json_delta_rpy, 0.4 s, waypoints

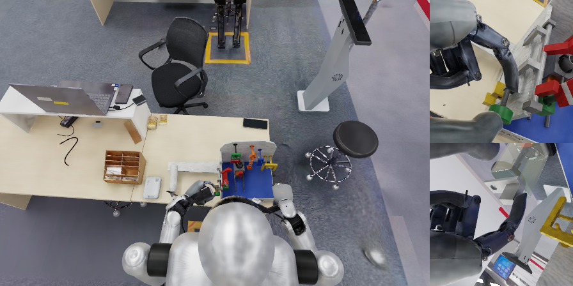R 318 -228 184, 15 -25 -96, 98 13 12, 43, tips 48 117 111, 43 171 116, 15 109 55, -1 115 59, -24 114 57. L 300 73 246, -1 -83 -56, -100 3 -3, 28, tips 41 -120 91, 44 -145 128, 17 -105 64, 1 -110 63, -23 -110 63. Camera -19 39 1316, 47 3 -88, 4 -100 -1

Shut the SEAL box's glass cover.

{"right": {"position": {"x": 0.2, "y": -25.0, "z": 2.0}, "rotation": {"roll": 1.3, "pitch": 0.2, "yaw": -0.3}, "grip": 0.48, "thumb": {"thumb_x": -0.2, "thumb_y": 0.8, "thumb_z": -0.6}, "index": {"index_x": 0.0, "index_y": -0.4, "index_z": 0.0}, "ring": {"ring_x": 0.0, "ring_y": 0.0, "ring_z": -0.1}}, "left": {"position": {"x": 0.1, "y": 0.2, "z": -0.1}, "rotation": {"roll": 0.1, "pitch": 0.0, "yaw": 0.1}, "grip": 0.33, "thumb": {"thumb_x": 0.0, "thumb_y": 0.0, "thumb_z": -0.1}, "index": {"index_x": 0.0, "index_y": 0.1, "index_z": 0.0}}}
